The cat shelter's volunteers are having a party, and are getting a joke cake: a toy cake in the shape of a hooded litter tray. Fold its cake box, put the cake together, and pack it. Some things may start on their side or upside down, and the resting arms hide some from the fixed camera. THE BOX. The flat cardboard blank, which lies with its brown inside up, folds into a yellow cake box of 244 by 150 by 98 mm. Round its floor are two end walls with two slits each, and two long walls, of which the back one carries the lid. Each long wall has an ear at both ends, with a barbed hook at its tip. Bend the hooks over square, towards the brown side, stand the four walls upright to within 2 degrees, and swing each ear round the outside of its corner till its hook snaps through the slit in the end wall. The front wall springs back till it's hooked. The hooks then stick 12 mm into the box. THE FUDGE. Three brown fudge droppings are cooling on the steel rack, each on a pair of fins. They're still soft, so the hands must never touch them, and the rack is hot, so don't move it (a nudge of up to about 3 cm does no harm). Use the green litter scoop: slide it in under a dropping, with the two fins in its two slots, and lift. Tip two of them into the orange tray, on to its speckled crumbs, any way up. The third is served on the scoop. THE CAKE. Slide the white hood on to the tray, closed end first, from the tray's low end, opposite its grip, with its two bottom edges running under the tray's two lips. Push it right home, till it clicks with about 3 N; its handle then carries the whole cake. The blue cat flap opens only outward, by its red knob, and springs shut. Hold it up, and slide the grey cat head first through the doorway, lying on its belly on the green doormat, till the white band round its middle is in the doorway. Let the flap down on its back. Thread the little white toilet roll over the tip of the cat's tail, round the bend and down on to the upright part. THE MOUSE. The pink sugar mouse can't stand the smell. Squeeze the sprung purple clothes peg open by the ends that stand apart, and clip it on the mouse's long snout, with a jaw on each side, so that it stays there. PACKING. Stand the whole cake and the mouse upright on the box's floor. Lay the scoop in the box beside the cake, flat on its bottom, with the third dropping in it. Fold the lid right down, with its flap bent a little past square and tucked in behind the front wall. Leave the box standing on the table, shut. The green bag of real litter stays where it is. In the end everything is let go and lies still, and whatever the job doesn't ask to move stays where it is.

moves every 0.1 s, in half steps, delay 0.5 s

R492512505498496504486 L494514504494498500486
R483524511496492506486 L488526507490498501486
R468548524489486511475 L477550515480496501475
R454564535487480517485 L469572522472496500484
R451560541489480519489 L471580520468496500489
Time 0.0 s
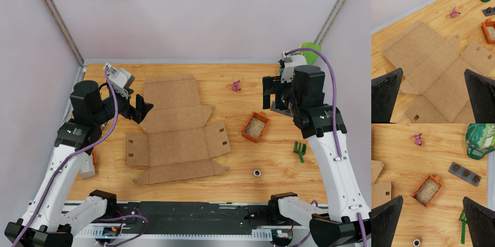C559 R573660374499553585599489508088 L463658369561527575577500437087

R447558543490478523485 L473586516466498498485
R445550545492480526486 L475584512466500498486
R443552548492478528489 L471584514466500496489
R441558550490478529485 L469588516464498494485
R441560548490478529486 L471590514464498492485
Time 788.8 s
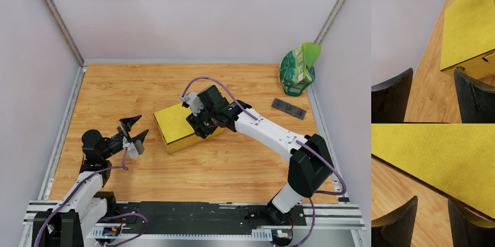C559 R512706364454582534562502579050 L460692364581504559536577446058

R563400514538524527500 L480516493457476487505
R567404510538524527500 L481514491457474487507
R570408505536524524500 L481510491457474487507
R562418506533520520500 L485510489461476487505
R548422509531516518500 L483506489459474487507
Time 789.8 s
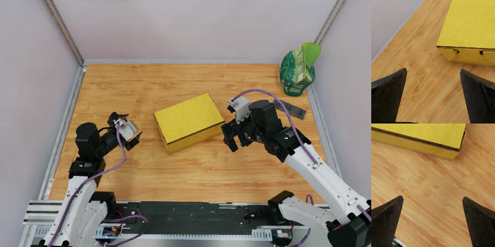C559 R542692353456568558580501560087 L451691363561523576564543436077

R492440528525500514500 L469502482457456485500
R492438530527500514500 L469504484457456485500
R492438530527500514500 L469504484459454485500
R492438530527500514500 L471504486463456488500
R492438530527500514500 L477506486469464490500
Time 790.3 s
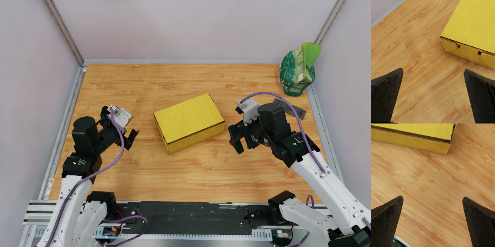C559 R545692352457568559582502557087 L447686361546534582580524445086

R492438530527500514500 L479506489474468492500
R492440530527500512500 L481506491478472495500
R490446527523500512500 L483504491480474495500
R488456525519498509500 L486500493482478495500
R488462523516500507500 L488498495484478497500
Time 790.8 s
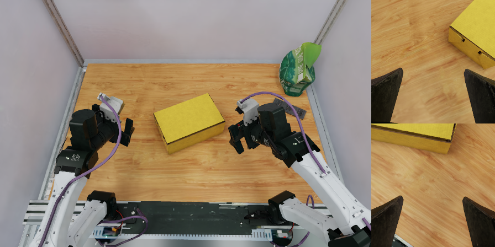C559 R545692352457568559582502557087 L442682359530547583593507463086

R490464523516500505500 L488500495486480497500
R490464523516500505500 L494502498490486499500
R490464523516500505500 L494504498492490499500
R490464523516500505500 L498504500494494500500
R490464523516500505500
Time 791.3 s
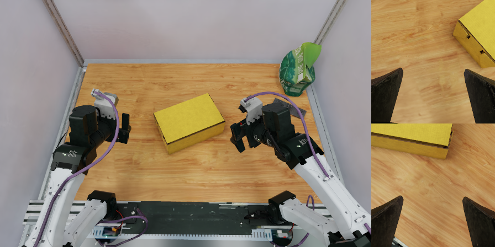C559 R546689352455564563582502557087 L439682358519554582597501477086

R490464523516500505500 L502502504
R491466521516500505500 L504502504
R493472516512500503500 L504500504
R495484510508500501500 L504500504
R500494504 L504500504
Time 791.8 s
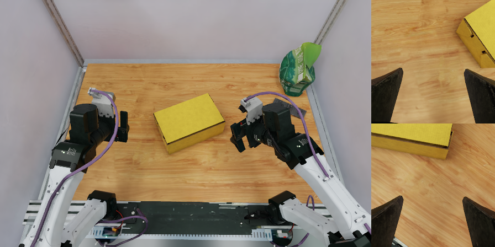C559 R545689353455563563582502557087 L438682357514557581599499483086

R500496504 L504500504
R502496502 L504500504
R500498502 L504500504
L504500504
L504500504
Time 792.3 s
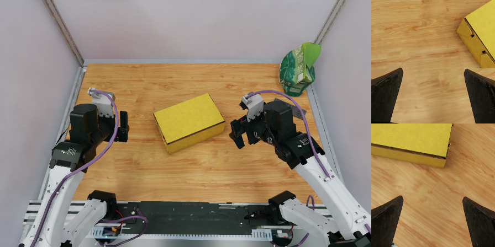C559 R544685355453559566582501557087 L438682357514557581599499484086

hold
hold
hold
hold
hold
hold
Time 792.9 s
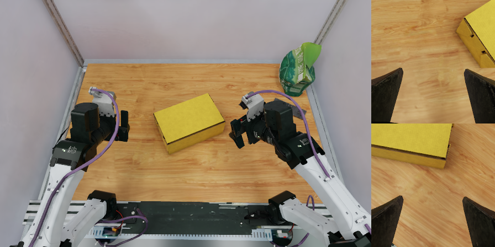C559 R544685355453558567582501557087 L438682357514558580599499483086

hold
hold
hold
hold
hold
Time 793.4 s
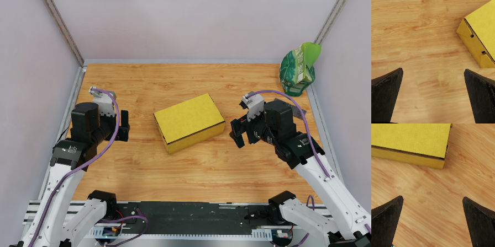C559 R545685355454558567583500556087 L438682357514558581599499483086

hold
hold
hold
hold
hold
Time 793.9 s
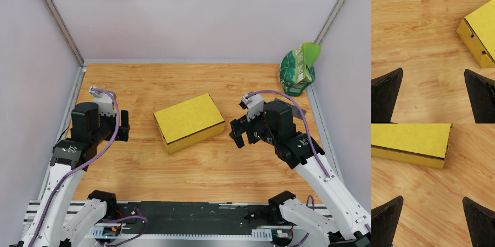C559 R544685355454558567582500557087 L438682357514558580599499483086

hold
hold
hold
hold
hold
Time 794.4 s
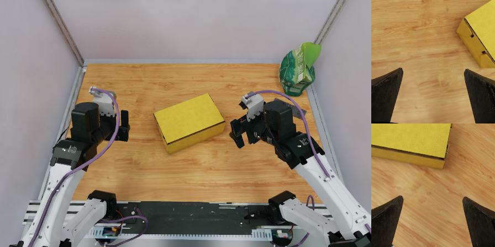C559 R544685355454558567582500557087 L438682357514558580599499483086

done
